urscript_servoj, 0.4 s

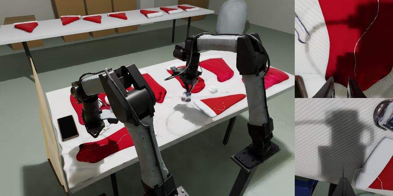R joints 8 115 102 -77 0 -10, 377 -174 133, -1 0 -100, 31 -95 0, 0. L joints 12 112 84 -56 -1 104, 379 316 76, 10 3 -99, -99 3 -10, 18. Camera -230 419 659, 71 -41 -57, -50 -86 0
servoj([0.1480, 2.0061, 1.7764, -1.3470, 0.0036, -0.1663]) # right
rq_move(254) # right
servoj([0.2160, 1.9566, 1.4667, -0.9794, -0.0096, 1.8195]) # left
rq_move(210) # left

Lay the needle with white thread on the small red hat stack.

servoj([0.3759, 2.0529, 1.7389, -1.2633, -0.0011, -0.5044]) # right
rq_move(255) # right
servoj([0.2021, 1.9593, 1.4379, -0.9761, -0.0095, 1.8232]) # left
rq_move(208) # left
